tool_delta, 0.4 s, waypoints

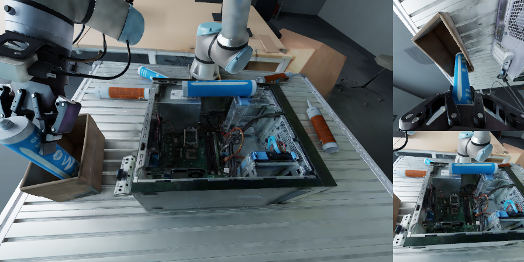R -266 266 149, -17 73 -67, 97 0 -24, 48. Camera 486, 8 80 60, 100 -10 0

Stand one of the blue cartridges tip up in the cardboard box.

R521507526499501499489
